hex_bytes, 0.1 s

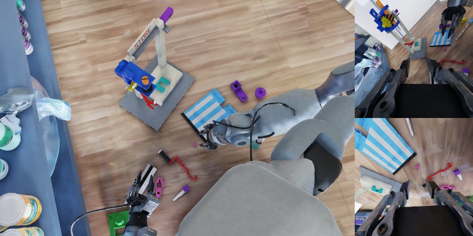R 91 1307 286, -35 93 9, -1 9 -100, 40. L -106 1163 131, 9 41 91, 79 53 -32, 42. Camera 1433, 0 96 27, 100 0 0

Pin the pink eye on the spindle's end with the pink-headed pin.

80B7FE8497C18207F8976800800800800800800998
